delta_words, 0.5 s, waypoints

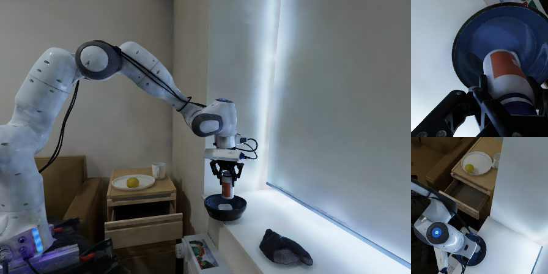R 95 327 947, 7 98 17, -92 0 39, 49. Camera 715, 0 14 99, 100 -1 0

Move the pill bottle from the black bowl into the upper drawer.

R left 145 up 1 away 125 tipnear 1 ccw 6 close 40
